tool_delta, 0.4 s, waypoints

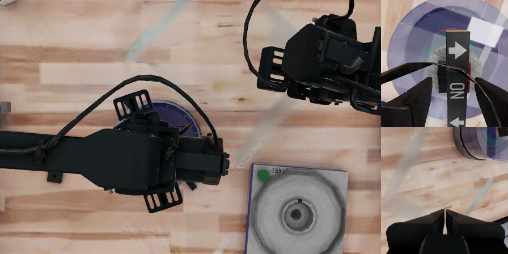R 153 617 69, -32 94 9, -94 -33 13, 0. L -61 693 -36, -1 100 0, -30 0 95, 39. Camera 856, 0 100 0, 100 0 0

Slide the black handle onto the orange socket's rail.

R500500500500500500500 L499499502500499500461
